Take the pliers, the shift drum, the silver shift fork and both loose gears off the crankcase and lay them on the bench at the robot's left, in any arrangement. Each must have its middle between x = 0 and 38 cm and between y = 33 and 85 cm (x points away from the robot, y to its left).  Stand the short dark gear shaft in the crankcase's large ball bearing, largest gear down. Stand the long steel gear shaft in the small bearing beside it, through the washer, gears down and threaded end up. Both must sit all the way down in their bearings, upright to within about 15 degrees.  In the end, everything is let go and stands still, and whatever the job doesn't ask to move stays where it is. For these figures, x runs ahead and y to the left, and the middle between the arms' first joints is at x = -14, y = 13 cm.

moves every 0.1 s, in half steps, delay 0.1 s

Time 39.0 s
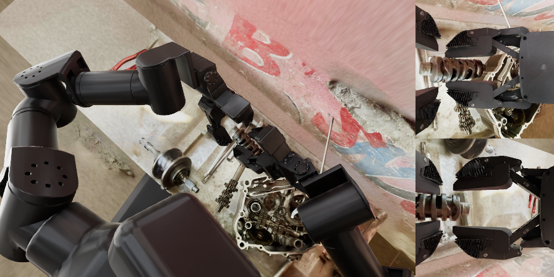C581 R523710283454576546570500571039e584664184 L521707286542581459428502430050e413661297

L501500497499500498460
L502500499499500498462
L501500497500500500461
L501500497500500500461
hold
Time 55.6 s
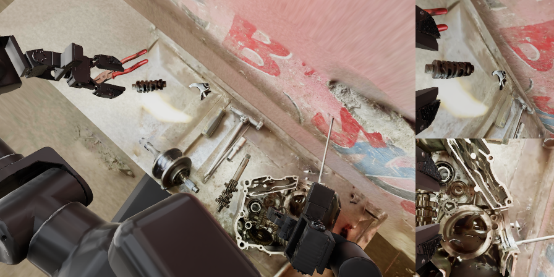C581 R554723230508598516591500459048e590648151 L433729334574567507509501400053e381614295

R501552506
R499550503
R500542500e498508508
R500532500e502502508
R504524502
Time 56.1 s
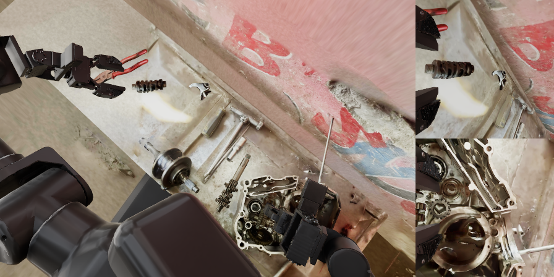C581 R554733232507598516591500459048e588652152 L433729334574567507509501400053e381614295

R504514502500500500460
R501506502500500500460
R502502499500500500462
R501502497500500500473
R502502499500500500473
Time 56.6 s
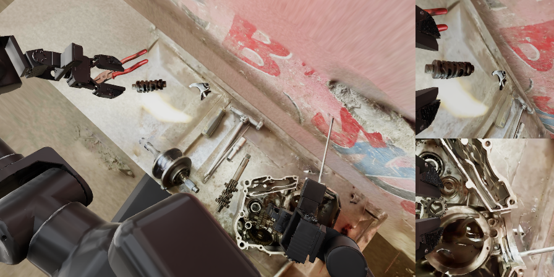C581 R554735232507598516591500459029e588652153 L433729334574567507509501400053e381614295

R502502499499500498473
R501494497
R500486496
R497466495
R497450495
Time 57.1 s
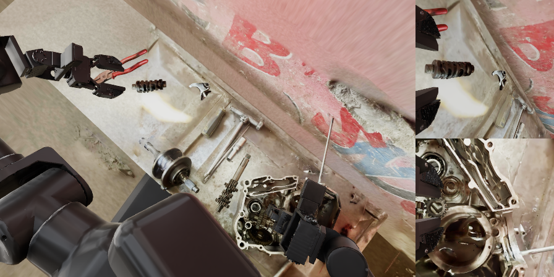C581 R554734231507599515591500459029e589651153 L433729334574567507509501400053e381614295

R497442495
R497442495
R499456498
R500472500e513474502
R500486500e510480501
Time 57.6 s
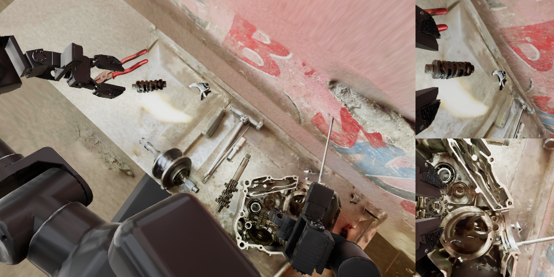C581 R553722230507598516591500459029e591646151 L433729334574567507509501400053e381614295

R499496498
hold
hold
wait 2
R491496508501496502490
R481494518504490502490
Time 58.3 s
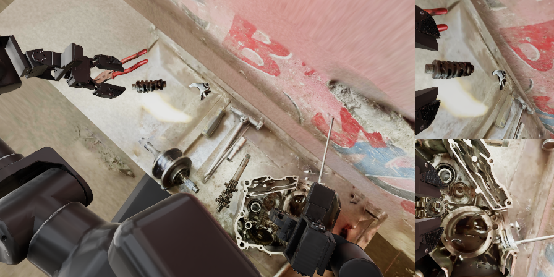C581 R553720230507598516592500460029e592644153 L433729334574567507509501400053e381614295

R455488543508476502490
R440482561511468503490
R419480580516458504490
R413482588516454504490e493544606
R408492591516452504490e490534617
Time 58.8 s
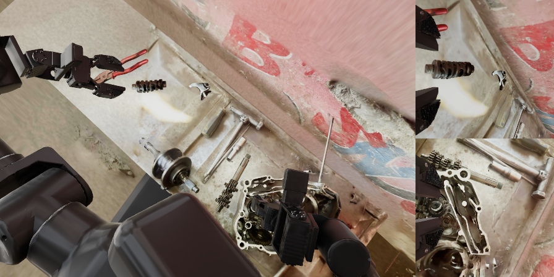C581 R538717243498597526599506486029e590655166 L433729334574567507509501400053e381614295

R413500593517452502490
R410514588515452503490
R408520589515454503490
R412532587515456503490
R411540585514456504490
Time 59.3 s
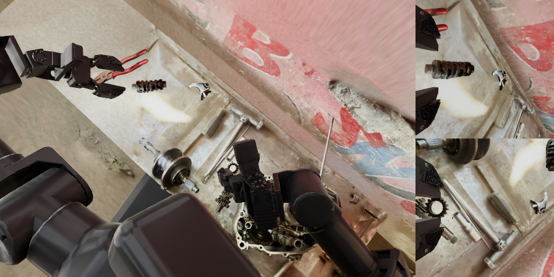C581 R514719266481591537595508530029e582663193 L433729334574567507509501400053e381614295

R413548581514458504490
R412550582514458504490
R411552578511458503490e464482581
R411550578513458502490e466470585
R429554569512464500490
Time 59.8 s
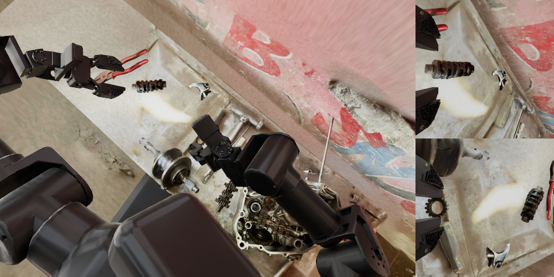C581 R490730288463585538576505564029e570666213 L433729334574567507509501400053e381614295

R440556556509470499490
R458556543506480499490
R469554534503486498490
R481552523501494497490
R489548516
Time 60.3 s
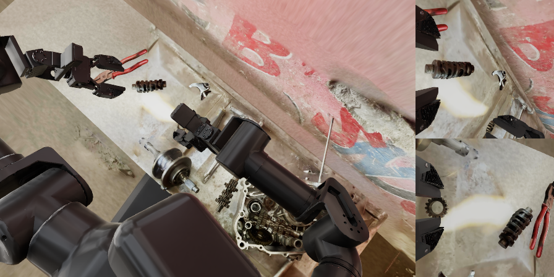C581 R476743300454582535561500579029e561662225 L433729334574567507509501400053e381614295

R492542510
R491538505e475520496
R496520505498500501514e484514496
R497508499498502501512
R499500503500502500510
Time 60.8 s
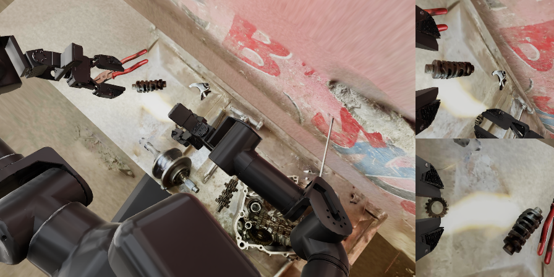C581 R475751302455582535561500580032e555665226 L433729334574567507509501400053e381614295

R499500503500500500505
hold
hold
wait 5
R505488497498504501500
R508476493497506502500
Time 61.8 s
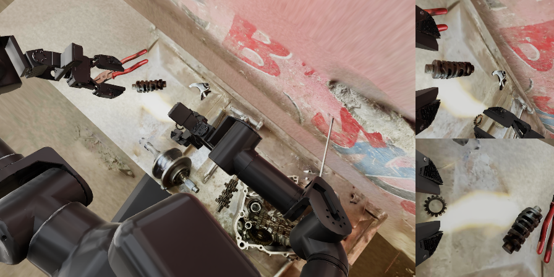C581 R475750303455582535561500579040e556665225 L433729334574567507509501400053e381614295

R517446485491512505500
R526424480488518507500
R534416475483530507500
R538424466480538509500
R545444455477544511518
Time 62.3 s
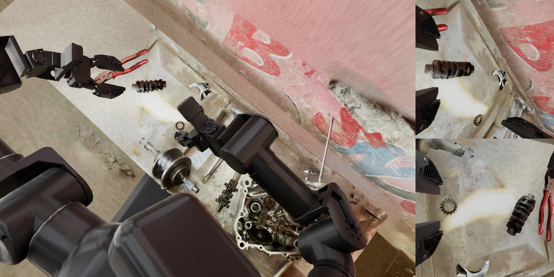C581 R481736297458584533574511566040e560666221 L433729334574567507509501400053e381614295

R552460451474552511518
R555470444471556510514
R554476442470558513506e496540430
R561478441469560511500e527520428
R569484441469560507500
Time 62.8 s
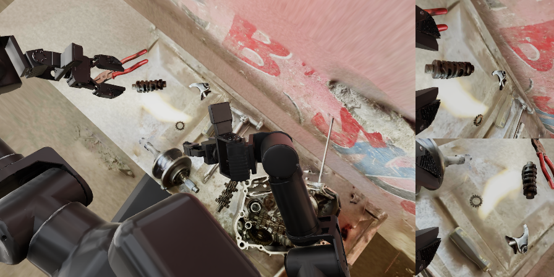C581 R494727283465589530593530520057e558677206 L433729334574567507509501400053e381614295

R557480439470556508500
R554478438471556510500e540500423
R555476440473556509500e546490424
R558476438472554507500
R550476436471554510500
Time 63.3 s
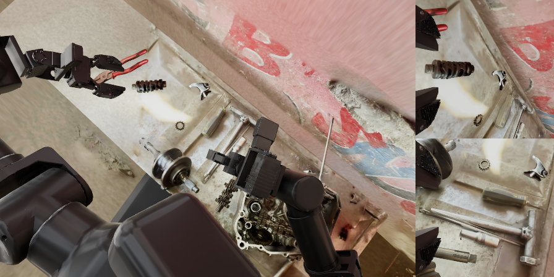C581 R510722269472594521586534462057e568677187 L433729334574567507509501400053e381614295

R556476437472556507500e574448440
R555474435471554506500e572440446
R554472438472554507500
R554478438474554506500
R556484437474554506500e536450444
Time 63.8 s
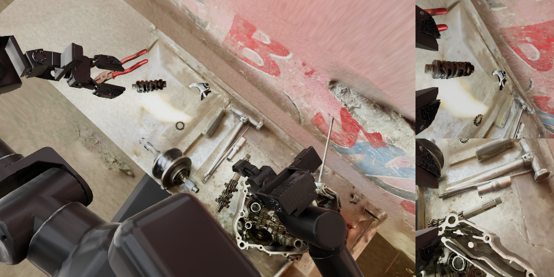C581 R525716253473596510552523418057e582667172 L433729334574567507509501400053e381614295

R555492435473554505500e533448446
R557496436475554501500
R556504434477552500500
R556510434476552498500
R558518433476552498500e520448458
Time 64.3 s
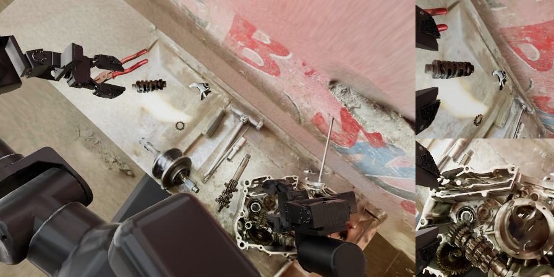C581 R540716237474596501505503400057e588656158 L433729334574567507509501400053e381614295

R557522432477552497500e520442463
R557522436478546494500
R544518444481538495500
R531512461486526496500
R518508475492516498500
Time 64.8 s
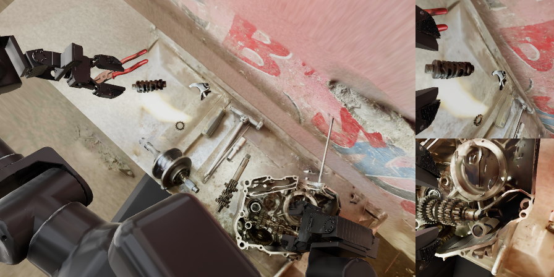C581 R554721223476597494465485408057e590646149 L433729334574567507509501400053e381614295

R507504489497508499500
R501500495e504490500
hold
hold
hold
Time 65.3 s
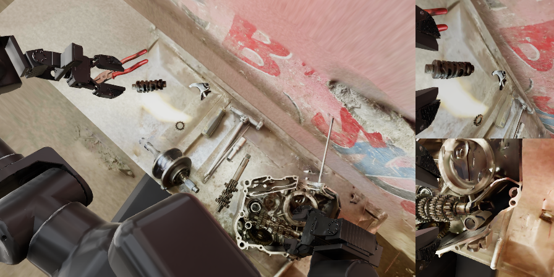C581 R556722221476597493459483410057e591644148 L433729334574567507509501400053e381614295

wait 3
R497510499
R495520499
R491538496
R487550494
R488548491
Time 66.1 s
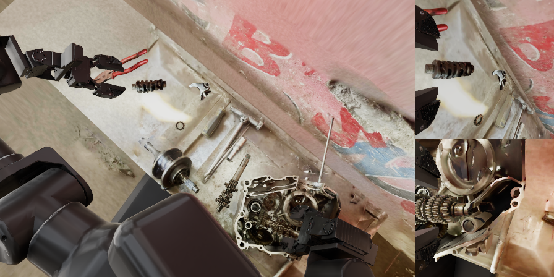C581 R555726221477597493460484410057e590646148 L433729334574567507509501400053e381614295

R490540492
R492532495
R492526495
R496516498497500499460
R499506498497500499460e504500507
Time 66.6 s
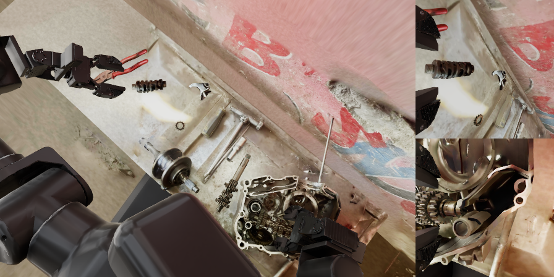C581 R552734219476597493460483410054e588650149 L433729334574567507509501400053e381614295

R500502500500500500460e506494506
R502500499500500500460
R502500499500500500460
R502500499500500500460
R502490499
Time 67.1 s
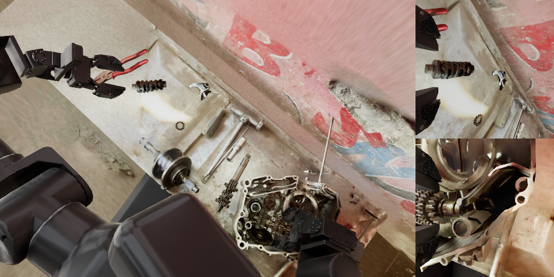C581 R552735219476597492460483410047e589649149 L433729334574567507509501400053e381614295

R502478499
R498450501
R498428504
R499416505
R501412509
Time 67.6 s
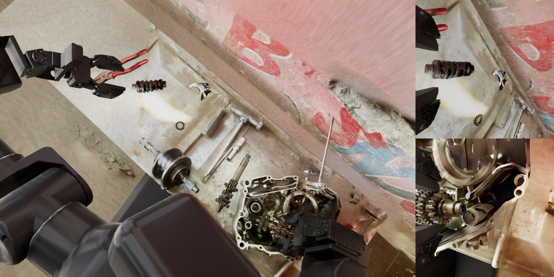C581 R552725218476597491459481411047e590646149 L433729334574567507509501400053e381614295

R501432509
R500454507
R500478504
R500490504
R499496503
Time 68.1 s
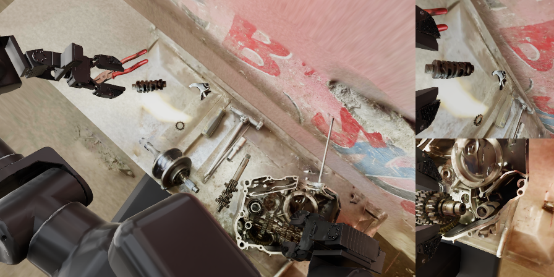C581 R552714219476597492459482410047e592641149 L433729334574567507509501400053e381614295

R499496503
R499496503
R499496503
R499496503
R499498503
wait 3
R499498503503496501490
R498498504506490499490
R496494505515480498490
R491492505522472501490
R488490507528460500490
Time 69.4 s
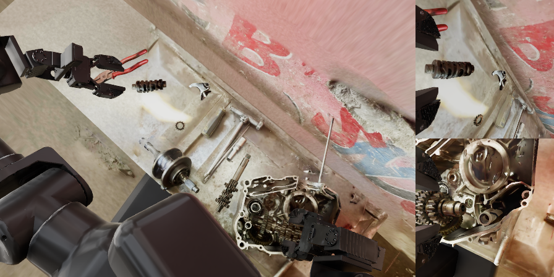C581 R552713220477597498469490405047e593635147 L433729334574567507509501400053e381614295

R488488512536452498490
R486486511537448499490
R485486506537448499490
R486490508538448498490e494398501
R489492504536450495490
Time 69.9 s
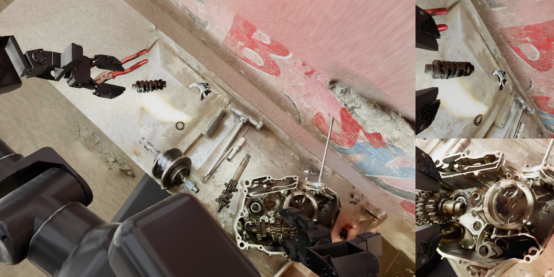C581 R548709225475595520513524404047e593609141 L433729334574567507509501400053e381614295

R487492505537452492490
R486490508541454490490
R483490507542454489490
R482490506541456487490
R482490506541456487490
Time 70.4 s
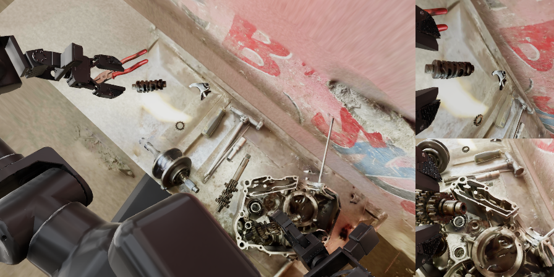C581 R545706228471585543555552435047e591594142 L433729334574567507509501400053e381614295

R478488506541456487490
R479488508542458485490
R484488509543462482490
R483486510543464479490
R483488510545466478490
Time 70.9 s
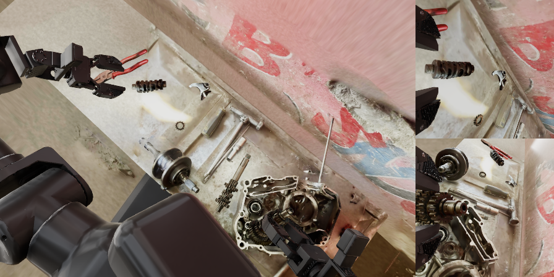C581 R541702231463570561582555486047e590593141 L433729334574567507509501400053e381614295

R483488510545468478490
R483488510547468477490
R486492511544470476490
R487496510542470477490
R491508508541474478490
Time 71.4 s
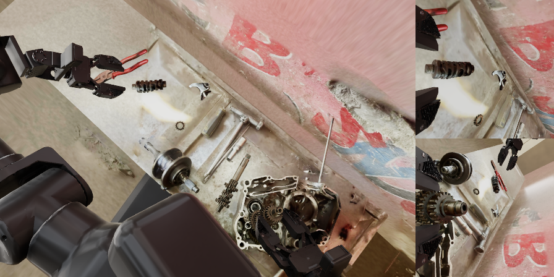C581 R537699235456552574590530532047e591601139 L433729334574567507509501400053e381614295

R491518508537478480490
R494534506529484483490
R496542505528486484490
R498536504521492488490
R499526503512496493490
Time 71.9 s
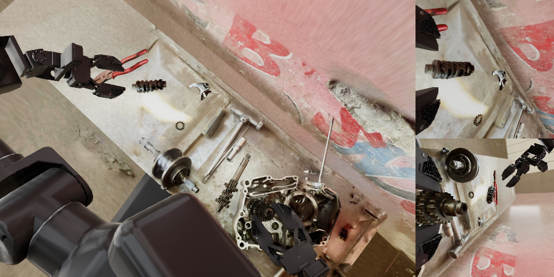C581 R534706236451538578585502553047e592618137 L433729334574567507509501400053e381614295

R498508501506498499490
hold
R496494500
R496494500
R496494500
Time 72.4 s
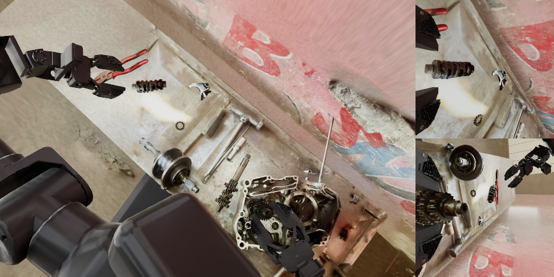C581 R535709236451537579584498554047e591622137 L433729334574567507509501400053e381614295

R496494500
R496494500
R497496499
hold
hold
hold
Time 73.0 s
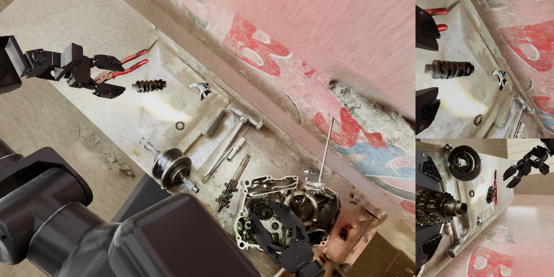C581 R534708237450536579584498554047e591623137 L433729334574567507509501400053e381614295

R497508499
R499518498501500502490
R499530498502500503490
R501536497
R501532497
R501526497
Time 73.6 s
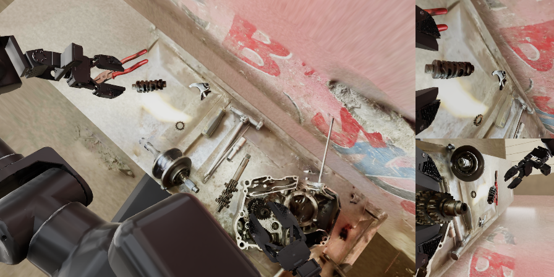C581 R534714236450534579584499554047e590629137 L433729334574567507509501400053e381614295

R502518499
R502518499
R500516500
R499514498
R499508498
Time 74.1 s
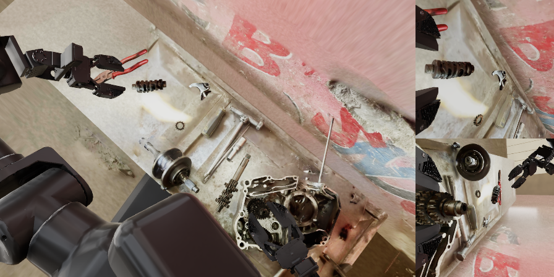C581 R534719236450534579584499554047e589633137 L433729334574567507509501400054e381614295

hold
hold
hold
R498506501
R498514501
R497522499
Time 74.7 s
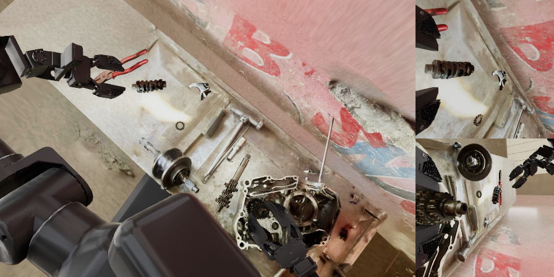C581 R534720236450534579584499554047e589635137 L433729334574567507509501400054e381614295

R499524498
R499518498
R500512500
R500508500
R500506500
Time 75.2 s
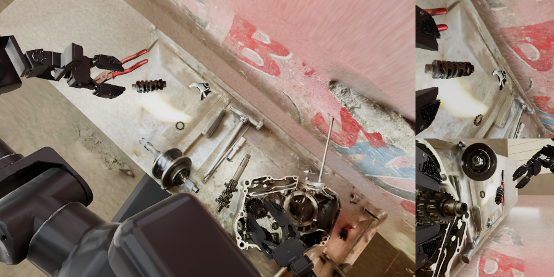C581 R533725236450534579584499554047e587639138 L433729334574567507509501400054e381614295

R500502500501500502514
R500502500501500502512
R500502500500500500510
R506514494
R506514494
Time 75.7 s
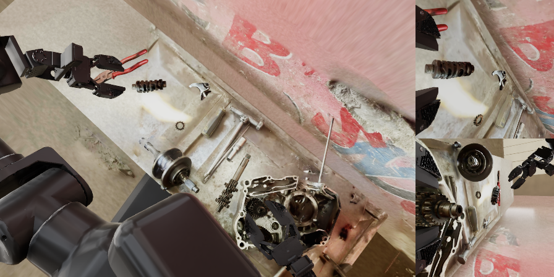C581 R533723237449531580584499554057e587640138 L433729334574567507509501400054e381614295

R506512494
R506512494
R506512494
R506512494
R507512496
R505510497
R503506498
R503506498
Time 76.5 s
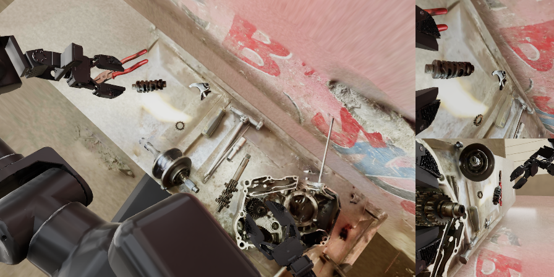C581 R533724236449532580584499554057e587640138 L433729334574567507509501400054e381614295

R503506498
R503506498
R503506498
R502504499
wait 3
R506496490
R510488482
R521478465496500500500
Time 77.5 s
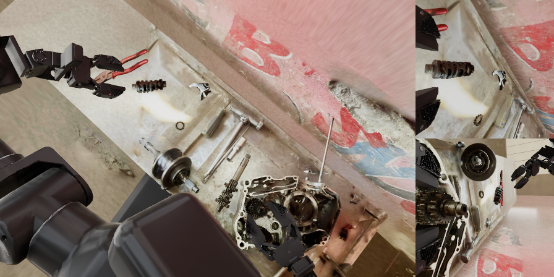C581 R534724235449533580584498554057e588637138 L433729334574567507509501400054e381614295

R525468453492502502500
R522474455479506501500
R514482461469510499500
R502488476461512500526
R493496483452516501526
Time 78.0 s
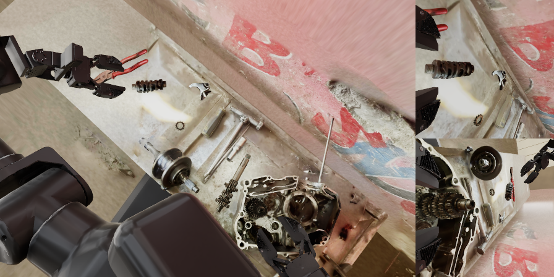C581 R541720225455548575587507548059e591620137 L433729334574567507509501400054e381614295

R488496491452516501521
R487492494453514500510
R490494494453514500500
R492492498452512498500
R493494500452512498500
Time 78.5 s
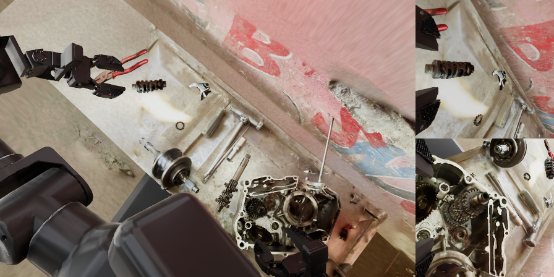C581 R541722220465579551594525525083e592609139 L433729334574567507509501400054e381614295

R495492503454512497500
R501494502456512496500
R508496505456514496500
R512500505454516497500
R510504506454516497500
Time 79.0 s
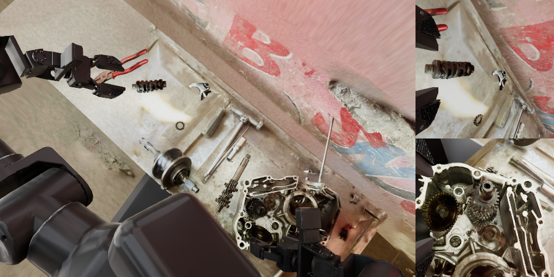C581 R539722216471595514596530499083e594631145 L433729334574567507509501400054e381614295

R511508503459514497500
R505510497462512499500
R504506495474508499500
R502506499483506498500
R502502499492502498500
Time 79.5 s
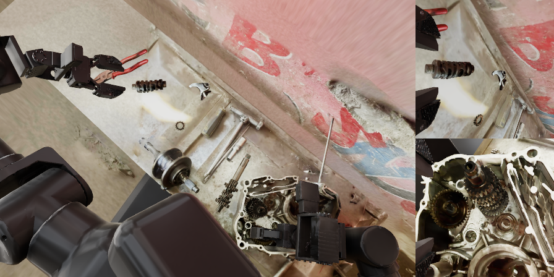C581 R540723215472595486595525480083e593648159 L433729334574567507509501400054e381614295

Re507490508
Re506488503
hold
hold
hold
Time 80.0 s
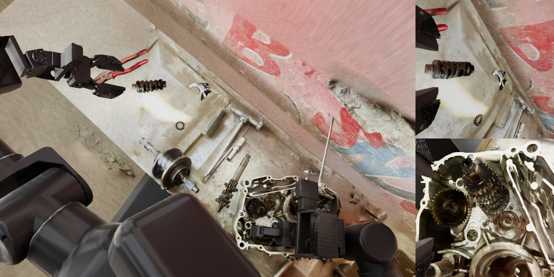C581 R540723215473595484595524479083e593648161 L433729334574567507509501400054e381614295

hold
R497512499503500501500
R495522499505500501500
R487538494508502502500
R484548493511502503500
R482542490506500503500e493504483
R485534490
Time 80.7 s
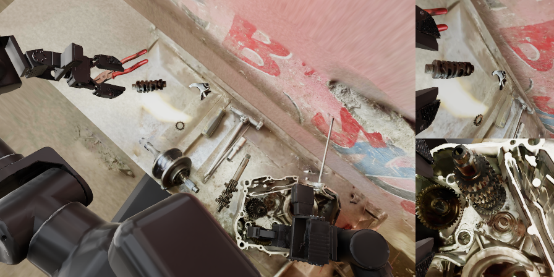C581 R538732215472596491595526481083e592649158 L433729334574567507509501400054e381614295

R490528494
R491524496
R494514497501500502460
R495506496501500502460
R499502498498500501460
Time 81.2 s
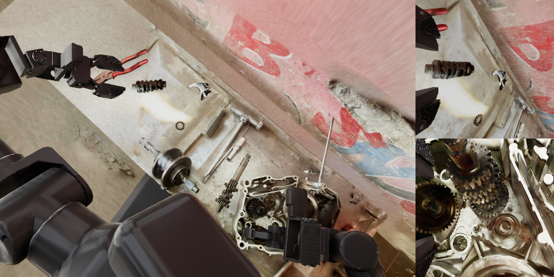C581 R537737214472596492595527481076e591651158 L433729334574567507509501400054e381614295

R499500498498500501460
R497500499500500500460
R497500499500500500460
R500490500
R504478500
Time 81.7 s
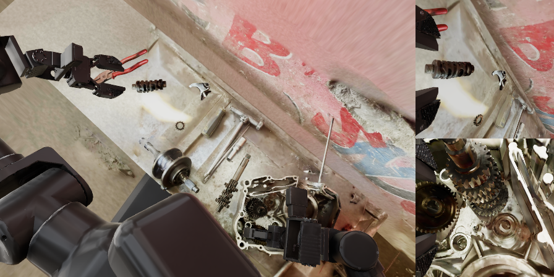C581 R537737214472596492595526481072e591650157 L433729334574567507509501400054e381614295

R511452503
R517432506
R523422512
R526422513
R519442509
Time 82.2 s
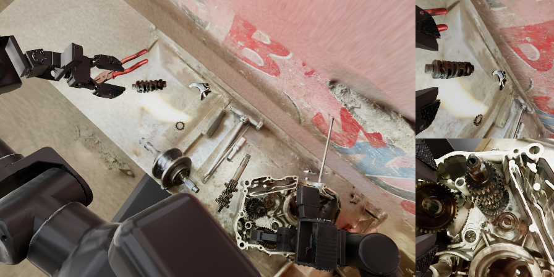C581 R540723215471595491594527481072e594644157 L433729334574567507509501400054e381614295

R513462506
R502482503
R499492503
hold
hold
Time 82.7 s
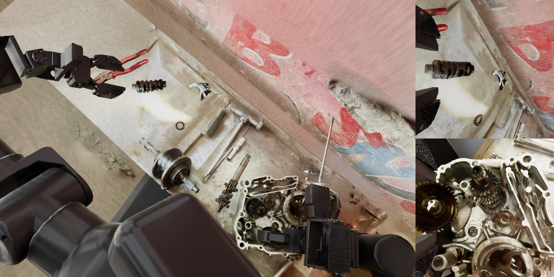C581 R543717216472596492595526481072e595640156 L433729334574567507509501400054e381614295

hold
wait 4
R508494509504498500490
R516486519508496502490
R534472545519490501490
R550462566527486498490
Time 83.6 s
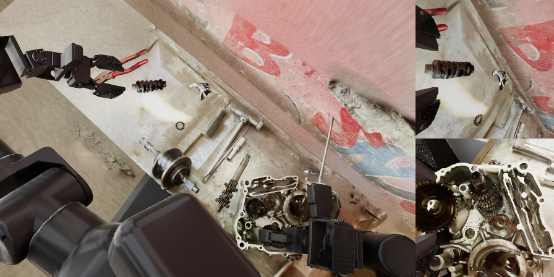C581 R544714218470595495595529486072e596640157 L433729334574567507509501400054e381614295

R546458586534482499490
R533460596538478501490
R505474599538480501490
R483486601535482500490
R445506595532480502490e487548549
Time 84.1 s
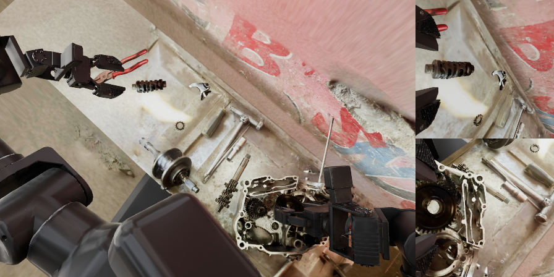C581 R551706240470593519595528511072e596644164 L433729334574567507509501400054e381614295

R425516597530482503490e482550552
R411522594529482502490
R402526595530480503490
R400530591528480504490
R402528590528482504490e464542549
